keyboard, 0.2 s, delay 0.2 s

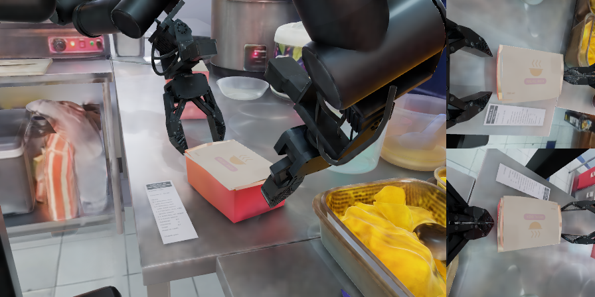R 90 344 562, -28 86 42, 84 0 54, 0. L -35 351 759, 27 87 -41, -84 1 -54, 75. Camera 399, 1 41 91, 100 -3 0

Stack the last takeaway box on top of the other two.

R> a3 f1 w3 L> d1 f1 s4 x1
